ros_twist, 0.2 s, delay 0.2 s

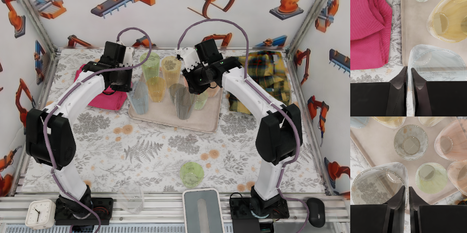R 401 -75 168, 40 45 -80, 72 -69 -3, 4. L 420 167 151, 56 -17 -81, -21 -98 6, 4. Camera -166 -4 960, 49 -1 -87, 0 -100 1

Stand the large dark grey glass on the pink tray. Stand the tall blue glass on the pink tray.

right_twist: {linear: {x: -0.004, y: 0.000, z: 0.001}, angular: {x: 0.02, y: -0.01, z: -0.02}}
right_gripper: {position: 0.000}
left_twist: {linear: {x: 0.000, y: 0.000, z: 0.004}, angular: {x: 0.00, y: 0.00, z: 0.00}}
left_gripper: {position: 0.000}
